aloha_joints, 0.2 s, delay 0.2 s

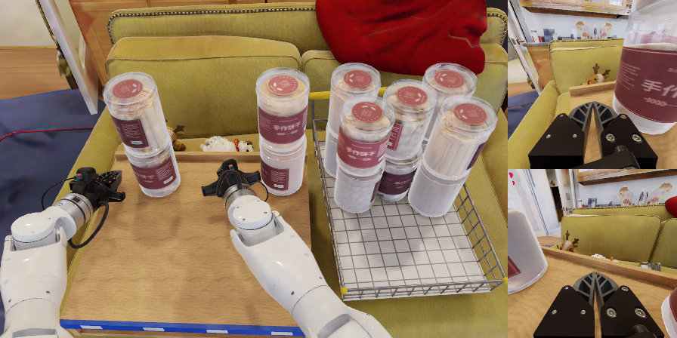R joints -51 -103 59 -41 14 13 -11, 714 125 142, 88 31 -35, 33 -94 0, 0. L joints 52 -58 -83 -34 -18 2 -39, 701 406 145, 90 -28 -34, -29 -96 0, 0. Camera 4 -1 966, 65 4 -76, 1 -100 -4
[0.909, -1.007, -1.454, -0.590, -0.306, 0.032, -0.683, 0.00, -0.885, -1.806, 1.028, -0.721, 0.247, 0.220, -0.193, 0.00]

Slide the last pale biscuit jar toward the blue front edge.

[0.909, -1.007, -1.454, -0.590, -0.306, 0.032, -0.683, 0.00, -0.836, -1.836, 1.033, -0.633, 0.249, 0.187, -0.187, 0.00]
